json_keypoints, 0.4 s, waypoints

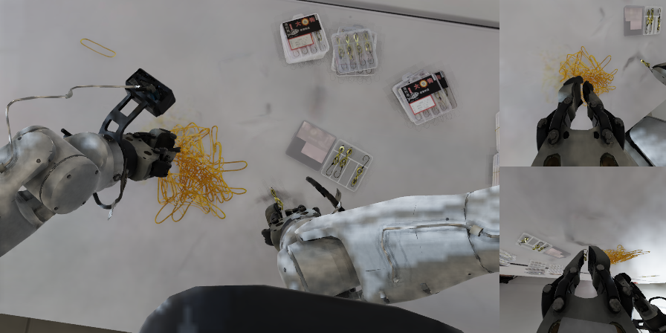R 296 -26 51, 29 18 -94, -53 85 -1, 7. L 374 166 67, 33 -46 -82, -48 -84 27, 0. Camera 189 15 1028, 18 3 -98, 14 -99 0
{"right": {"points": [261.6, -47.0, 164.0, 303.6, -37.5, 51.2, 289.3, -14.5, 51.0]}, "left": {"points": [333.8, 221.6, 165.3, 369.0, 158.0, 69.3, 378.6, 174.7, 63.9]}}

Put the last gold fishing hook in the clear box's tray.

{"right": {"points": [319.0, -85.7, 161.6, 357.7, -99.4, 48.4, 359.6, -79.5, 48.4]}, "left": {"points": [332.8, 235.2, 164.5, 368.9, 171.6, 68.9, 378.5, 188.3, 63.5]}}
